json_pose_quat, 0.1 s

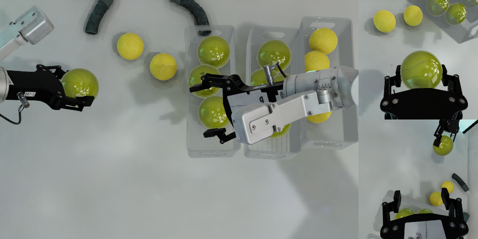R 518 -41 195, 3 84 -55, 83 28 48, 69. L 581 184 133, 22 -67 -71, -78 -55 29, 62. Camera 304 -2 867, 28 1 -96, -1 -100 -1
{"right": {"position": [0.518, -0.041, 0.195], "rotation": [0.210, -0.421, -0.773, -0.426], "gripper": 0.069}, "left": {"position": [0.581, 0.184, 0.133], "rotation": [0.286, 0.843, -0.377, 0.256], "gripper": 0.062}}

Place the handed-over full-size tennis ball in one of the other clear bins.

{"right": {"position": [0.515, -0.018, 0.190], "rotation": [0.226, -0.410, -0.769, -0.436], "gripper": 0.070}, "left": {"position": [0.555, 0.128, 0.151], "rotation": [0.346, 0.818, -0.389, 0.245], "gripper": 0.049}}
